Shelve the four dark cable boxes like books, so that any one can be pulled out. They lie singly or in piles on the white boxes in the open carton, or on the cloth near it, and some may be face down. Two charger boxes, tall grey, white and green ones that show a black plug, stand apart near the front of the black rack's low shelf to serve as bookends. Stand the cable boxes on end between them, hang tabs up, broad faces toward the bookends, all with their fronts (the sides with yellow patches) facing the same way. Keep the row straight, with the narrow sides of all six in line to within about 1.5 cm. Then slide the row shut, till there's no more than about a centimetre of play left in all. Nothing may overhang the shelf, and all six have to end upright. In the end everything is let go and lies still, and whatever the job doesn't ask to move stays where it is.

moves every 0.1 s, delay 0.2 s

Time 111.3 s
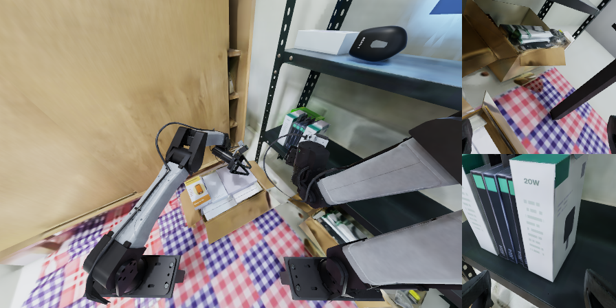C546 R573591343548523585587504450069 L522627345585527455474447419098

R508505487497504496500
R508505488497503497500
R508505488497503497500
R508505488497503497500
R508505488497503497500
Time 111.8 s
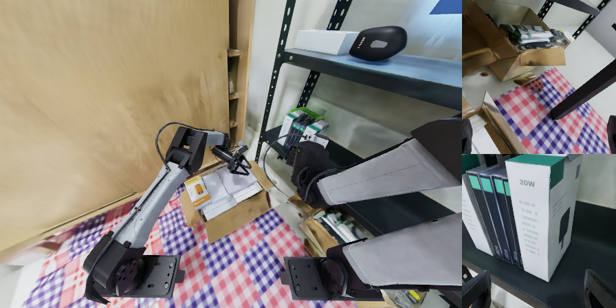C546 R573591342549522584586503449069 L522627345585527455474447419098

R508505488497503497500
R508505489497503497500
R508505489497503497500
R507503491498502498500
R506503492498502498500
R506503492498502498500
R506503492498502498500
R506503492498502498500
R506503492498502498500
R506503492498502498500
R506503492498502498500
R505502494
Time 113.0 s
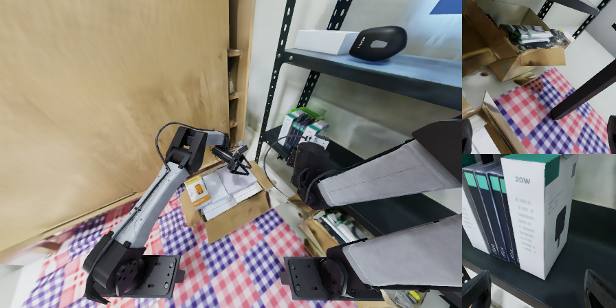C546 R574592341550523583585502448069 L522627345585527455474447419098

R504501497
R503501498
R503501499
R503501499
R502501499
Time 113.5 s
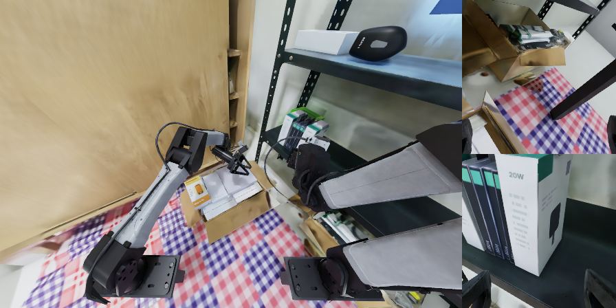C546 R575592340551523583585500447069 L522627345585527455474447419098

R502501499
R502501499
R502501499
R502501499
R502501499
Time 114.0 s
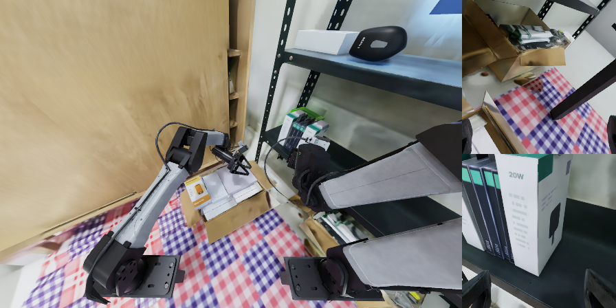C546 R575592339551523583585500447069 L522627345585527455474447419098

R502501499
hold
hold
hold
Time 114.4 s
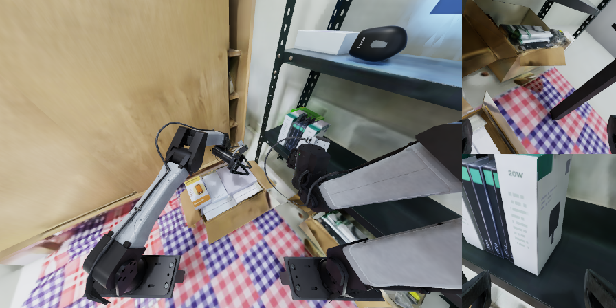C546 R575592339551523583585500447069 L522627345585527455474447419098

done
